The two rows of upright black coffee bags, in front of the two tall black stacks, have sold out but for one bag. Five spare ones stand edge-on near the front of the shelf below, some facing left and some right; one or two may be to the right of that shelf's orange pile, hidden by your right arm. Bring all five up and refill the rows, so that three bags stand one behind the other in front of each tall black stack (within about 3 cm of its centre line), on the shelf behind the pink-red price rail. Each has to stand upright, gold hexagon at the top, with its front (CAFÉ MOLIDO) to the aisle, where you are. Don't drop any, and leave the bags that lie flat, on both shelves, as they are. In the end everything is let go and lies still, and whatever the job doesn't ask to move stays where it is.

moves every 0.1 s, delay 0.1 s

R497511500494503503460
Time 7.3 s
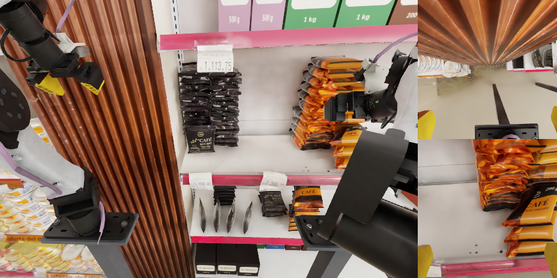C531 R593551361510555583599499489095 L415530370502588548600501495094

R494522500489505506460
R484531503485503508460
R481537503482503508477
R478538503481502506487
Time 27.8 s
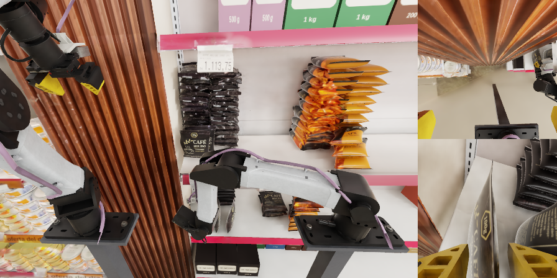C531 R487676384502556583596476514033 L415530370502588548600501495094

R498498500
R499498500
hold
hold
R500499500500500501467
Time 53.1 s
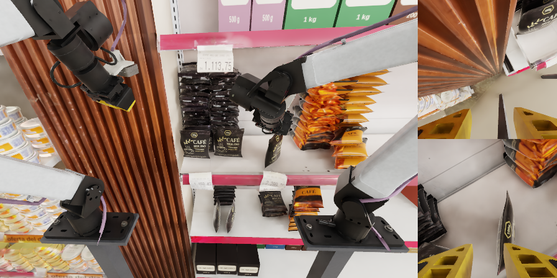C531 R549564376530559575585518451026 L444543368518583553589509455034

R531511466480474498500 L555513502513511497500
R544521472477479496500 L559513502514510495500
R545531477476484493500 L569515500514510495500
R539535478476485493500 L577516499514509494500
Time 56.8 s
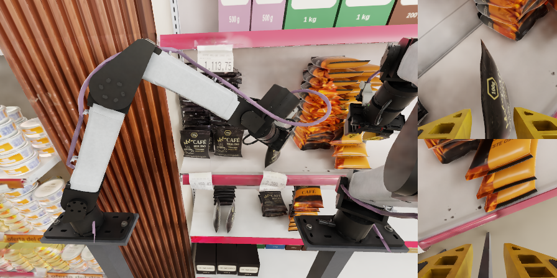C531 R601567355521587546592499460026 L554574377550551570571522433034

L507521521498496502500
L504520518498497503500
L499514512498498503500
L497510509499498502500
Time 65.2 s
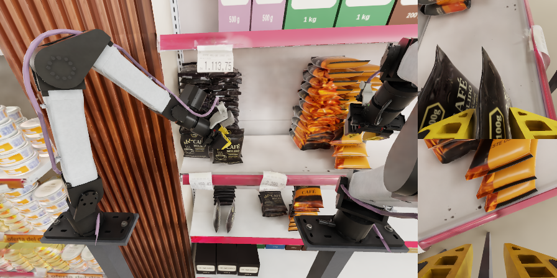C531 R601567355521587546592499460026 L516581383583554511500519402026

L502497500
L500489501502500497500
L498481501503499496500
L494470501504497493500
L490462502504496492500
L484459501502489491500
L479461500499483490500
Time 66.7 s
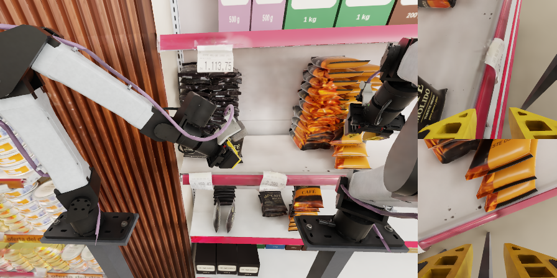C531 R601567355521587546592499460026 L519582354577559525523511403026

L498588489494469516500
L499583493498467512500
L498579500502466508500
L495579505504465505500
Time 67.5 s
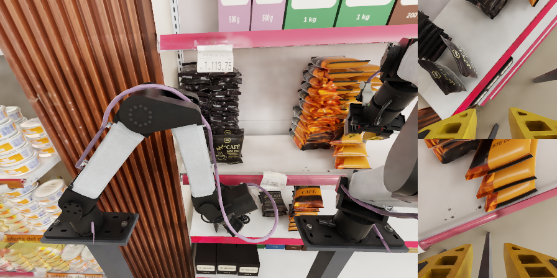C531 R601567355521587546592499460026 L520639348535577553567519428026

L471563536509464494500
L469556534508471496500
L472534526506480499500
L477518517505487500500
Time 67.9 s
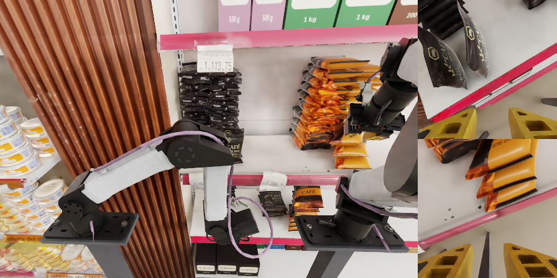C531 R601567355521587546592499460026 L517659356521572566586518453026

L480508507504493502500
L482506504503495503500
L481507503503496504500
L480507503502497505500
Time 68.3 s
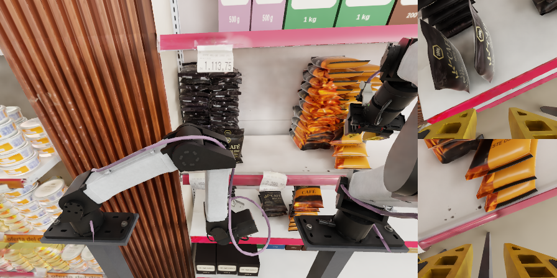C531 R601567355521587546592499460026 L516660359520570568590515458026

L481508502502497505500
L482508501501498505500
L486507501501499504500
L491504500500500503500
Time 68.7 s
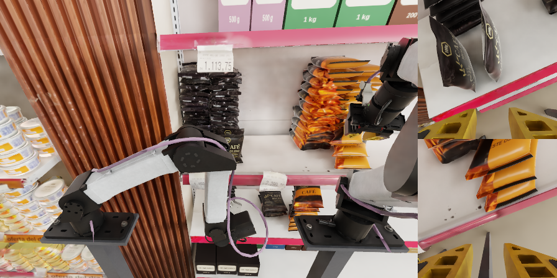C531 R601567355521587546592499460026 L513661359516569570590518461026

L497501500
hold
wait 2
L504504509499502503507
L507509517498504506507
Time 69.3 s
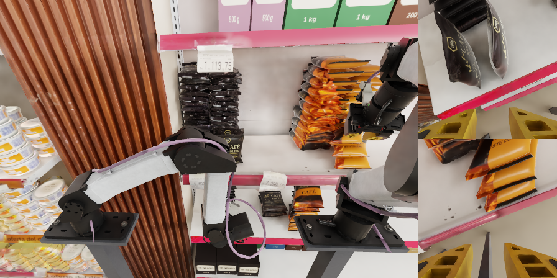C531 R601567355521587546592499460026 L511662360515569571590520461027

L513513528498503506500
L516516533497503505500
L517516534499503504500
L517516534500503503500
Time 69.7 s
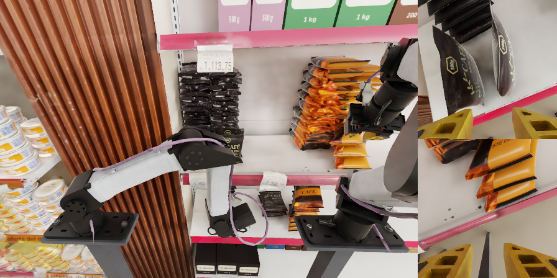C531 R601567355521587546592499460026 L514665370511569571590523464032

L516518528500502501500
L515519523
L512518515499502499500
L511516510499501499500
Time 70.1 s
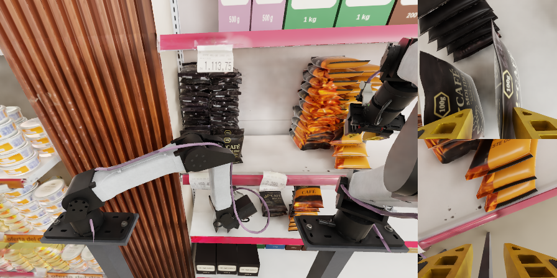C531 R601567355521587546592499460026 L518670381509568573591525466032

L508511504
L507506501
L505503499498502499500
L505502499498502499500
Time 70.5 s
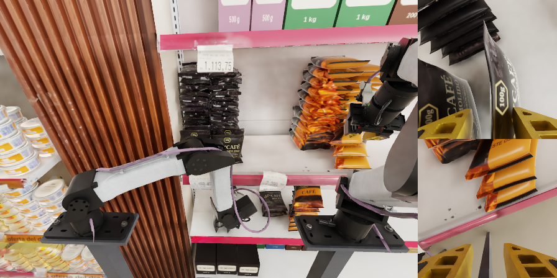C531 R601567355521587546592499460026 L519673383509568573591524467032

L505502499498502499500
L505502499
L504502499
L503501499
hold
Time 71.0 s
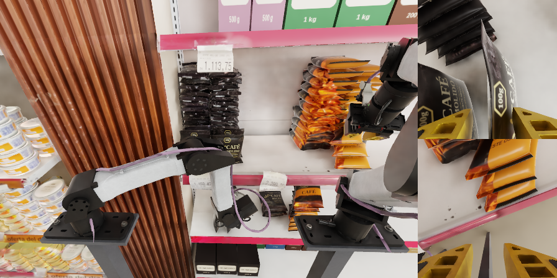C531 R601567355521587546592499460026 L520674382510569572591523465032

hold
hold
hold
L501500500501500500467
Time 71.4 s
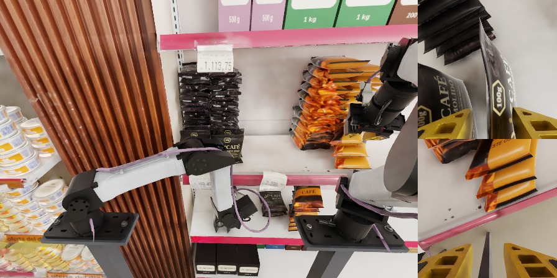C531 R601567355521587546592499460026 L520674382510569572591523465032

L501500500501500500467
L499496496500499499481
L497491492500497499482
L494487481500497499483
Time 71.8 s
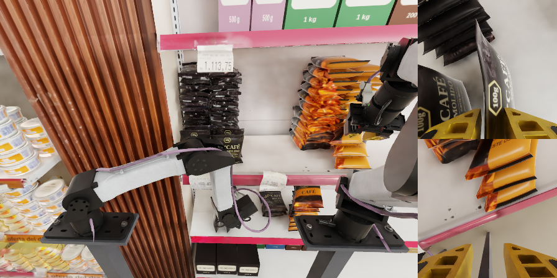C531 R601567355521587546592499460026 L520674382511569572591523465018

L491484471500496499483
L492477452498499499490
L497469440497502498490
L499459425493510501490
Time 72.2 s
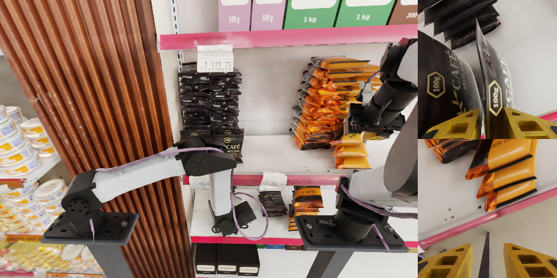C531 R601567355521587546592499460026 L515672373508570571591525466017

L505449422492516502490
L511432430490522502490
L514422439489526503490
L513416455488530503490
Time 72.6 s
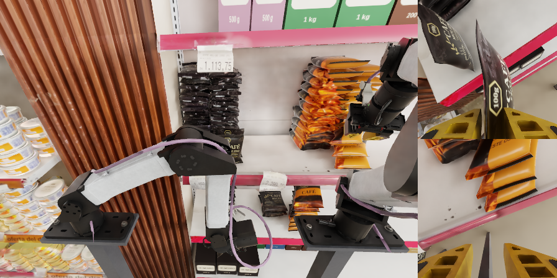C531 R601567355521587546592499460026 L512659348516577562580527446017

L511415467487533503490
L507417478488535501490
L504418484488537500490
L500418493489537496490
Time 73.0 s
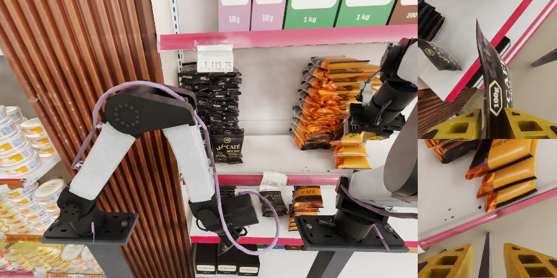C531 R601567355521587546592499460026 L515633338532584543559518421017

L498417498490538492490
L494414503492537486490
L492412505493536481490
L488412510496533477490
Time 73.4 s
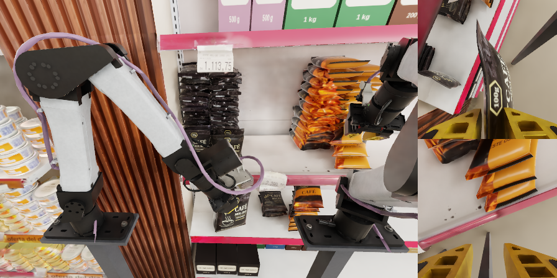C531 R601567355521587546592499460026 L513606342551583522534505406017

L486411512499531474490
L483417522506527475490
L482421529512524476490
L492445548520518489490
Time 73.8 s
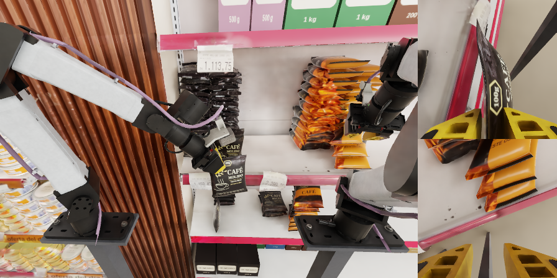C531 R601567355521587546592499460026 L507581353572568511515500401017

L505461565528512500490
L521481550523511503490
L526499530516510504490
L518510509508508503490
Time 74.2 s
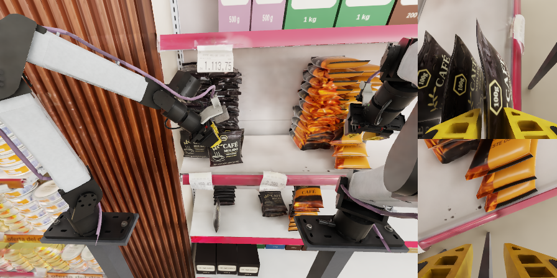C531 R601567355521587546592499460026 L507574372573566517506518402017

L512508504504505502490
L510499501503504498490
L510495501503503497490
L509495499502503497490
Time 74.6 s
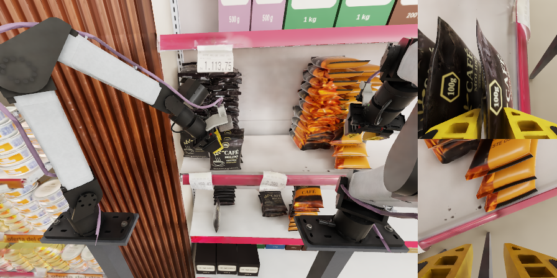C531 R601567355521587546592499460026 L508581374569571515502520402017

L507494498502503497490
L506494497501502498490
L506494497501502498490
L506494497501502498490
L506494497501502498490
L505494497501502498490
L505494498
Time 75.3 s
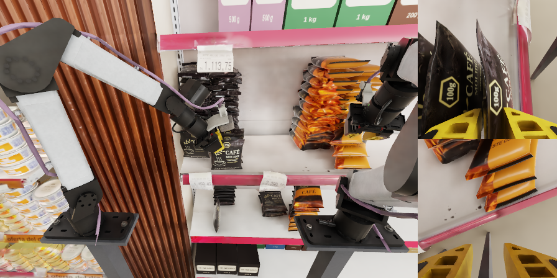C531 R601567355521587546592499460026 L509581374569570515501520402017

L504495499
L503495500
L502495501
L502495501
L502495501
L502495501
L502495501
L502496501
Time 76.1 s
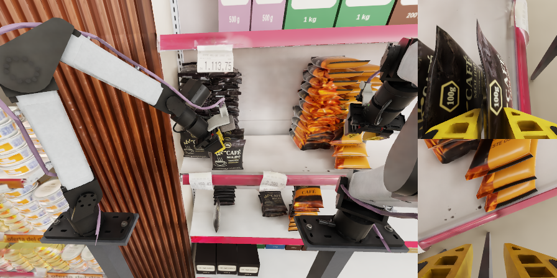C531 R601567355521587546592499460026 L510580373570570515500521402017

L501497501
L500498501
L500498501
L500498501
L500498501
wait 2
L500499500500500499514
L500499500500500500509
L500499499500500500507
